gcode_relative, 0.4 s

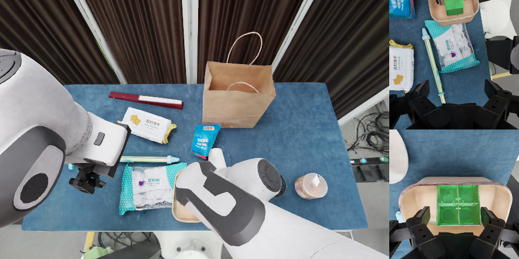R 325 44 69, -11 45 -88, -99 -15 4, 77. L 326 250 295, -3 0 -100, -100 1 3, 85. Camera 248 25 776, 39 8 -92, 20 -98 0

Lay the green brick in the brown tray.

T1 G91 G1 X5.6 Y-14.9 Z55.9 A0.0 B0.0 C0.0 S76.5
